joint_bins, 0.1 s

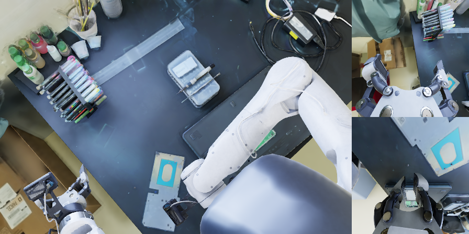R joints -21 -68 -15 -111 -34 11 80, 208 -24 42, 0 0 -100, 100 -5 0, 20. L joints 88 -85 -93 -126 79 -6 -65, 457 241 217, 80 -12 -59, -14 -99 1, 121. Camera 221 56 1264, 15 -14 -98, -67 -74 0

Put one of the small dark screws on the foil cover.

128 127 124 131 128 128 124 35 128 128 128 128 128 128 128 255
